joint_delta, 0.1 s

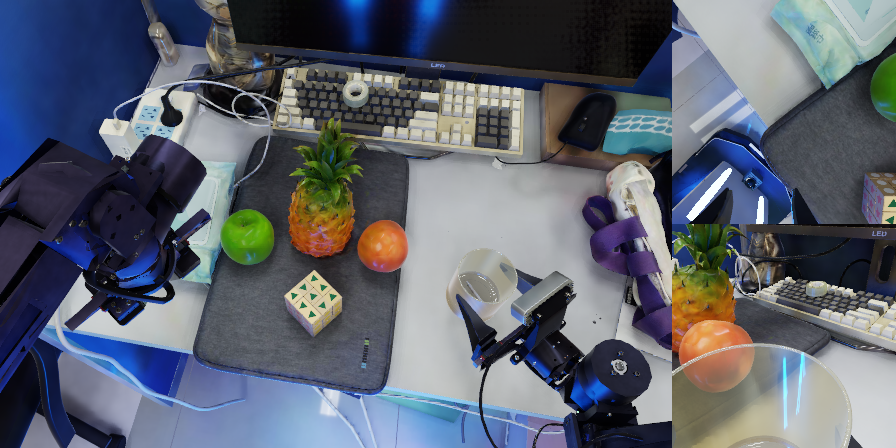R joints -3 108 24 79 -39 -4, 397 -217 105, 81 58 -10, 58 -81 -1, 76. L joints -26 109 116 -91 -15 -70, 357 190 212, 16 18 -97, 72 -69 -1, 29. Camera 139 -18 764, 47 0 -88, 1 -100 0

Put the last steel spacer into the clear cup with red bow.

R447551521519443490458 L500500500500500500501
